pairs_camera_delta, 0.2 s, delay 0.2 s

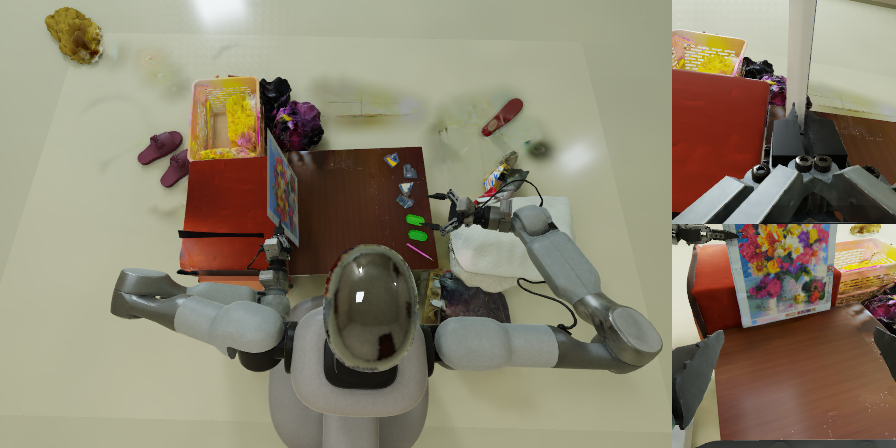R 269 -44 1098, -92 -13 38, 26 -92 30, 90. L -186 -10 1176, -3 -87 50, 99 -10 -12, 2. Camera 1401, 0 -31 -95

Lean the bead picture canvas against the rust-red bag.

R: position x=+0 y=-1 z=+0 grip=+1 | L: position x=-11 y=+2 z=+6 rotation rx=+0.3 ry=-0.3 rz=+0.0 grip=-2
